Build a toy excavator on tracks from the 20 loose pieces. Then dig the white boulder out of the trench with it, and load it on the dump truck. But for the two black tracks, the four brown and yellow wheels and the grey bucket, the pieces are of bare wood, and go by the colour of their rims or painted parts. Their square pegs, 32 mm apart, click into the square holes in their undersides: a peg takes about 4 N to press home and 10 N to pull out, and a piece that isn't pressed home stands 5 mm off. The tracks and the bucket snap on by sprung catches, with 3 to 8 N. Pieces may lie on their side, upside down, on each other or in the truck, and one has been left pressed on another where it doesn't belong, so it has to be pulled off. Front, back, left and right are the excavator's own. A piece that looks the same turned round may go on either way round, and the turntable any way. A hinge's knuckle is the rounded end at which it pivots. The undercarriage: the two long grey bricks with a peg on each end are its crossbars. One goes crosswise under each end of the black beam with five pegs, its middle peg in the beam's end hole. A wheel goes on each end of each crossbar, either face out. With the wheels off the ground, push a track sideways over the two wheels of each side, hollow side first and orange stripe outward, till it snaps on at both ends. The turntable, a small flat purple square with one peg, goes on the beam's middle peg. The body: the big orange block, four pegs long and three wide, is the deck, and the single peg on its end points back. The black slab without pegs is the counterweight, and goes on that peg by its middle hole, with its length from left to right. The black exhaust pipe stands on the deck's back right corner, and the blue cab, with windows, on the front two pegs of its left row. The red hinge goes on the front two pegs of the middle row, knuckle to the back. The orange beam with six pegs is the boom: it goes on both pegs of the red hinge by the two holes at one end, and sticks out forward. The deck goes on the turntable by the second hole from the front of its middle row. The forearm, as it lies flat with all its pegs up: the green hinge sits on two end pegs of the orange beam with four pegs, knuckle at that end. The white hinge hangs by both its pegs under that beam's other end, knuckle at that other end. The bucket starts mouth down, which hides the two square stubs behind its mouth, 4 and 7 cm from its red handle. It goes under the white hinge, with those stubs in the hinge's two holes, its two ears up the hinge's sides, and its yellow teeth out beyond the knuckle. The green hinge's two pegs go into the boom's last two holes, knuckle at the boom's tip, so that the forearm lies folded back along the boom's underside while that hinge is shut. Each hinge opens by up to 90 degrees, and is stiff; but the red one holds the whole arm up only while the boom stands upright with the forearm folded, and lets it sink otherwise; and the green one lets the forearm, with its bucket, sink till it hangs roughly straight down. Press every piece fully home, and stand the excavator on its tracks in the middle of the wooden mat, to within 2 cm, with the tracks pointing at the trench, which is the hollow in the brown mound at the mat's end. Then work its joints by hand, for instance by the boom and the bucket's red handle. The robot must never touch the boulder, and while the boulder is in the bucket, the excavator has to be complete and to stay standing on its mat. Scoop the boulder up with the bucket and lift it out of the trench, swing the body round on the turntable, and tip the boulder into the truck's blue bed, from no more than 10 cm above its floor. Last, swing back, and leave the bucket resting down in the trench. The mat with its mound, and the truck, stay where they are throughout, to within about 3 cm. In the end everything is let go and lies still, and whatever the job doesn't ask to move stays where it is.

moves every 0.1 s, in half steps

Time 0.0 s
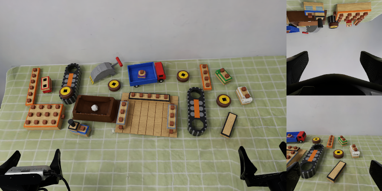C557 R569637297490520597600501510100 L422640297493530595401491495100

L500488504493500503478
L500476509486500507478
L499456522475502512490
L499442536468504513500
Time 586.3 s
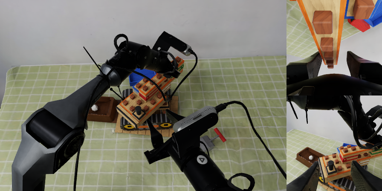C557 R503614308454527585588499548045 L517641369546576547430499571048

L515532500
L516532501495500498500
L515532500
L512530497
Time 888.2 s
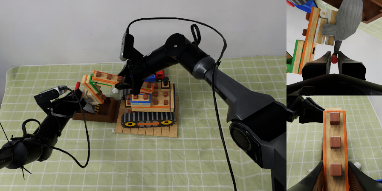C557 R474635349423563504505500600031 L439645349520531593410543505012

R500500500500500500495 L500500500500500500495
R500500500500500500495 L500500500500500500495
R500500500500500500507 L500500500500500500506
hold
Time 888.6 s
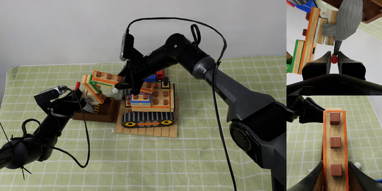C557 R474635349423563504505500600031 L439645349520531593410543505011

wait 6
R500496500 L498496501
R502494499 L498494501
R503490501 L497488499
R504484500 L497484499
R504480500 L496476500
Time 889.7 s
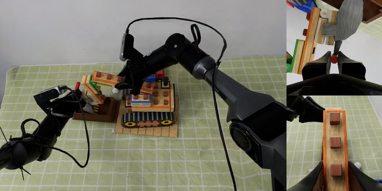C557 R474635349423563504505500600031 L438644349519532593410543504012

R507474501 L495470503
R510470502 L495466503
R510466502 L496464502
R512464501 L495466503
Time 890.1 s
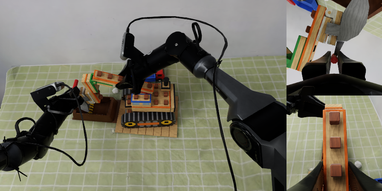C557 R474634349423564503504500600031 L438641349520532593410543504012

R512462501 L492466502
R512462501 L490466502
R513460500 L487466501
R516458501 L486466502
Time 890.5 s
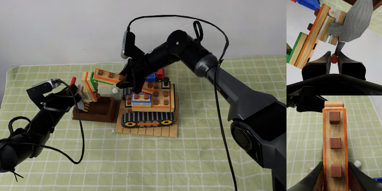C557 R475633349423564503504501600031 L437637349520532593410543505012

R516456501 L486468502
R516456501 L486470507503502501500
R516456501504504503500 L487470510
R515460508504514503500 L490478531505512506500
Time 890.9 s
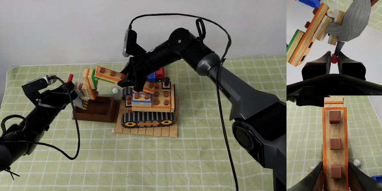C557 R477632350423564503506501600031 L435634350521532592410543506012

R511464515504524503500 L492484550506522513500
R508466518504530503500 L495492564507528521500
R507470519504532503500 L502496570508532527500
R507472521504532503500 L507498567510532531500
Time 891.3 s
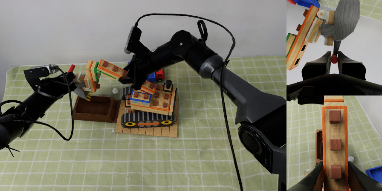C557 R478631353425565515521502598031 L435634360531533589407531521012

R507472519505532502500 L510498568510530531500
R507472519505532502500 L512500567512530525500
R509472520505532502500 L513500567510530522500
R508472518505530502500 L515500561509530514500
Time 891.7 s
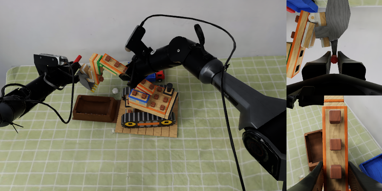C557 R479631356429565528539502592031 L437635371542534584409516539012

R507472514505526502500 L514500553505526506500
R508472512505520502500 L511500543503520501500
R505472506505512502500 L506498526500512500500
R504472505506510504500 L505496520500510500500
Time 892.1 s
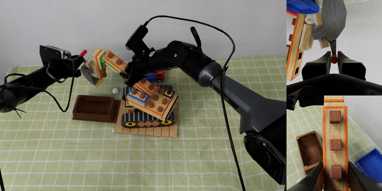C557 R480631358433566535548503587031 L439635378550534579414513549012

R504472505508510503500 L505496520502508499500
R504472505507510501500 L505498520502508499500
R503472505507510501500 L505498520501508497500
R504472503507506501500 L502498514499506498500
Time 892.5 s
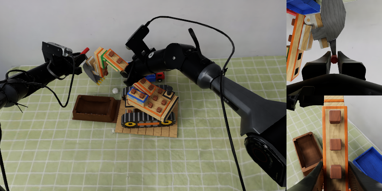C557 R480631359435566539553502585031 L441636381554534577416513553012

R504472503505506502500 L502498514500506500500
R504472503508506503500 L502498514502506499500
R504472503507508501500 L503498516503506501500
R501472502507506501500 L501496511
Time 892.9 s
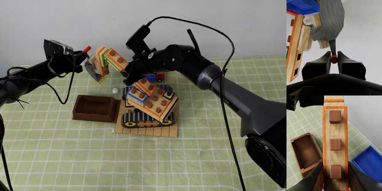C557 R481631359437566541556502583031 L442636383557534575418512556012

R501472502507502501500 L498496505
R503472501508500503500 L499496503
R503472501506500504500 L499496503
R501472502506500504500 L499496503
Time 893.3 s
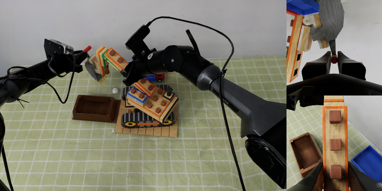C557 R481631359437566542556502583031 L442636383557534575418512557012

R500474500505500502500 L499496503
R500476500505500502500
R501476502
R498480501
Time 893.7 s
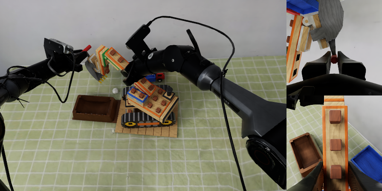C557 R481631359437566542556501583031 L442635383557533575419512557012

R498482501
R498484501
R499486503
R496488502
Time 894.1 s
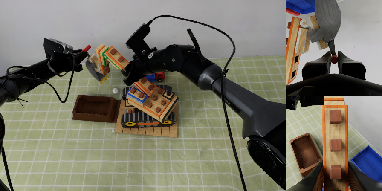C557 R481630359437565542556501583031 L442635383557533575419512557012

R497488504
R497490504
R497490504
R497492504
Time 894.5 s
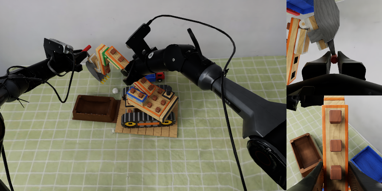C557 R481630359437565542556501583031 L442635383557533575419512557012

R496492502
R498494501
R498494501
R498496501
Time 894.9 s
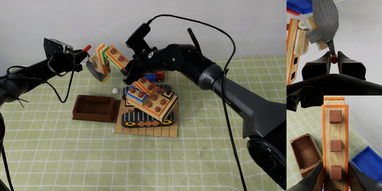C557 R481630359437565542556501583031 L442635383557533575419512557012

R498496501
R498500501 L498504501
R496504502497500499500 L496508502
R495508504 L495514503
R494512505 L493518503
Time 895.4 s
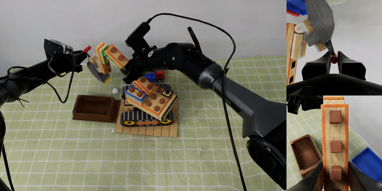C557 R481629360437565542556501583031 L441637384557534575418513556012

R491522504 L491522504
R489530505 L489528505
R488536508 L489532505
R486542509 L491532504
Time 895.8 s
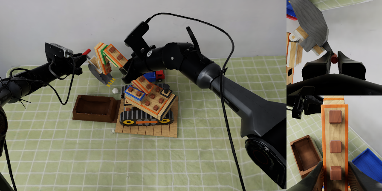C557 R480629360437565543556500583031 L440641385557534575418513556012

R486544509 L493532503
R488548508 L495528503
R490548507 L496526502
R492548506 L499518498
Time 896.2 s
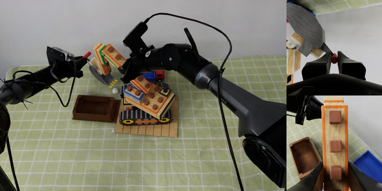C557 R479629361436564543556500583031 L439646385557534575418512557012

R492550506495500498500 L499516498
R491552504494498496500 L499516498
R493552503494500496500 L501518497
R495554503494500496500 L500516496
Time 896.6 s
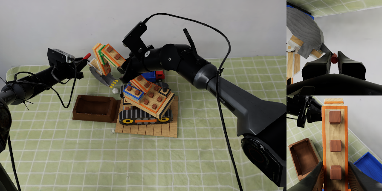C557 R478629361436563544556499583031 L438648386557533575418511556012

R495556503493500494500 L502516495
R495554503493500494500 L502512495
R496554502491500495500 L504510494
R496554502491500495500 L504506494
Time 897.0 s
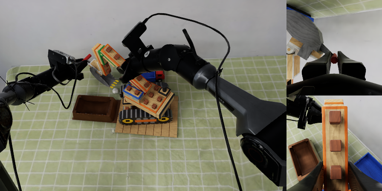C557 R478630362435562544556499583031 L438649386557533575418511556012

R498554501491500495500 L504504494
R498554501491500495500 L504504494
R498550501491500495500 L504502494
R501546497493500494500 L505500496
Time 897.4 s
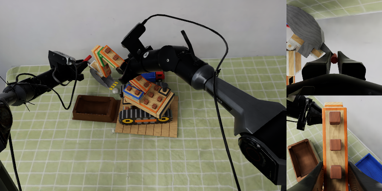C557 R477631362435562544555499583031 L438650385556534575418512556012

R503540496491500495500 L504498498
R505534496491500495500 L504498498
R506530495491500495500 L504498498
R506524495494500496500
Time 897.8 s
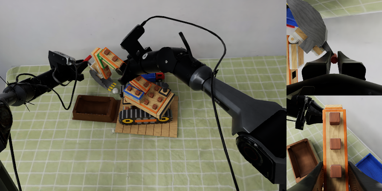C557 R476632363435562544555499583031 L438650385557533575418513556012

R508522494494500496500
R506520493494500496500
R505518491494500496500
R503516492494500496500
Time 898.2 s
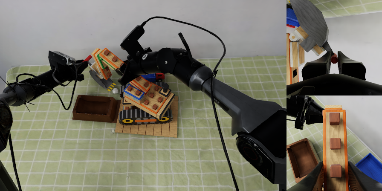C557 R476633363435562544556499583031 L438650385557533575418513556012

R505516491494500496500
R503514492495500498500
R504512494
R502510495
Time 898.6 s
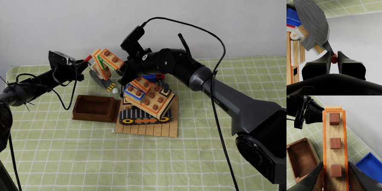C557 R476633363436562544556499583031 L438650385557533575418513556012

R504510494
R503510492
R503510492
R502510495
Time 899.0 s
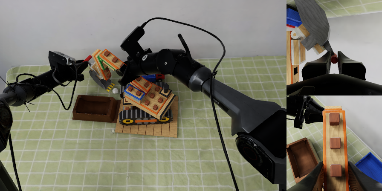C557 R476634362436562544556499583031 L438650385557533575418513556012

R502508495
R504508494
R505508491
R507506490500500500500 L500498500
R507506490
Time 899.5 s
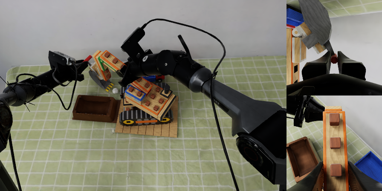C557 R477635362436563544556499583031 L438650385557533575418513556012

R507502492 L500496500
R507494492 L498496501
R508490494 L497494504
R508488494 L495494504500498500500
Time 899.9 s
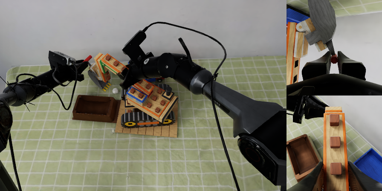C557 R477636361436563544557500582031 L438650385557533575418513556012

R508486494 L495492504
R508486494 L496490506
R510486493 L494490507
R510486493 L496490506
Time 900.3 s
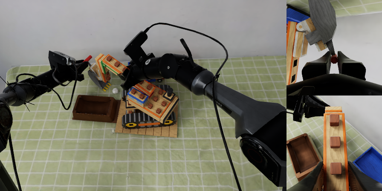C557 R478637360436563544557500582031 L439650385557534575418513556012

R510484493 L495490504500498500500
R506484495 L495490504
R505484496 L496490506
R504482498 L496492506
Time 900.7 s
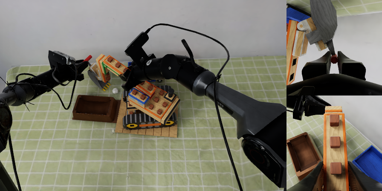C557 R479637360436564544557501582031 L438650385557534575418514556012

R504482498 L496492506
R504482498 L497494504
R504482498 L497496504
R502482499
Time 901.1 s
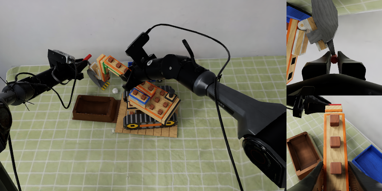C557 R479637360437564544557501582031 L438649386557534575418513556012

R500484500
R497484499
R497484499
R497486499
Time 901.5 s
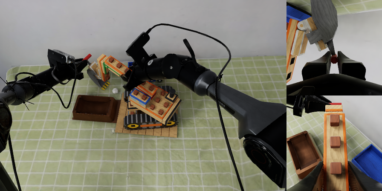C557 R480637360437564543557500582031 L438649386557534575418513556012

R496486502
R496488502
R497488504
R500488504
R500490504
R499490503
R499492503
R499492503
R499492503
R499494503
R499494503
R499494503
R499494503
R499494503
R499496503
R499498503500500500500 L500504500
R499502503 L500506500
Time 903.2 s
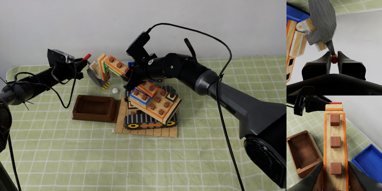C557 R480637359437564543556500583031 L438649386556534575418513556012

R499504503 L498508501
R499506503 L498514501501502502500
R499508503 L497516504
R497510504 L497518504
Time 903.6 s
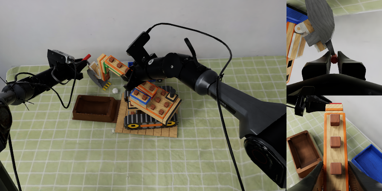C557 R480637359436564543556500583031 L437650386556534575418512556012

R497512504 L499516503
R499512503 L500514500
R499512503 L503512501
R499512503 L503508501
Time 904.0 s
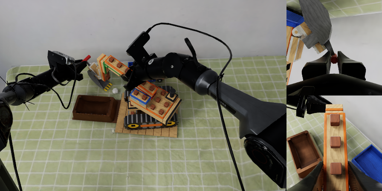C557 R480637359436564543556500583031 L437651386556534575418512556012

R499512503 L503508501
R499512503 L504506500
R499512503 L504506500
R499512503 L504504498
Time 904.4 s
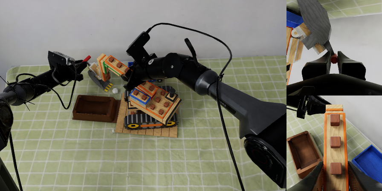C557 R480637359436564543556500583031 L437652387556534575418512556012

R499510503
R501510502
R501510502
R501510502
R501508502
R501508502
R501508502
R501508502
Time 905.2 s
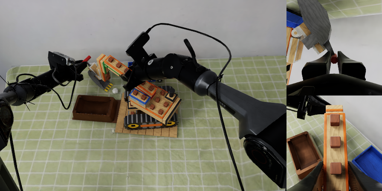C557 R480637359436563543556500583031 L437652387556534575418512556012

R503506501
R502506499
R502506499
R500506500
R500506500
R499504498
R499504498
R499504498
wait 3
R502502499497500499524
R502502499497500499524
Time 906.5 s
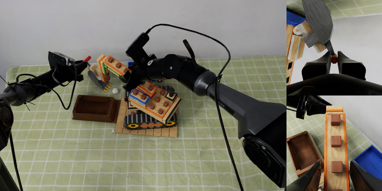C557 R480638360436564543556500583047 L437652386557534575418513556012

R501500497498500501513
R498494496
R499494498
R499494498
R502490495
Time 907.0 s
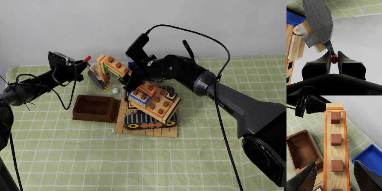C557 R480638360437564543556500583054 L437652386557534575418513556012

R506488493
R511482490
R516476488
R524470485
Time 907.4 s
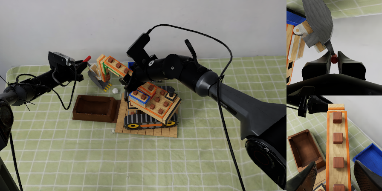C557 R481637358436564542556500583054 L437652386557534575418513556012

R529466482
R533466480
R535466479
R528458498496498502500
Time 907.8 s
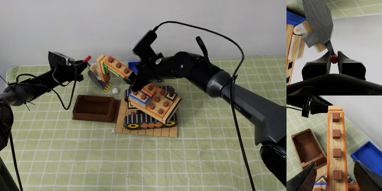C557 R485632355436564542556501583054 L437652386557534575418513556012

R521448517490498502500
R518446538486498502500
R517458551482500500500
R528500560476502496500
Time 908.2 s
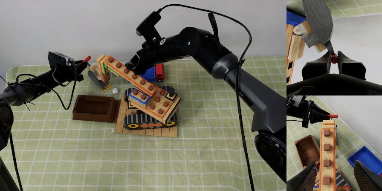C557 R487622362434565537555508583054 L437652386557534575418513556012

R538532562473502495500
R535540546478502495500
R532554536482502495500
R528564531485502496500
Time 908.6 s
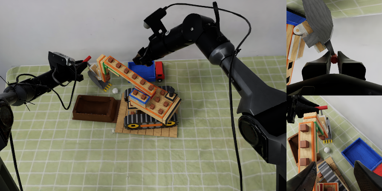C557 R493629370436571530557517581054 L437652386557534575418513556012

R523566531486500498500
R525566530488500499500
R520560524489500501500
R517550518492500502500
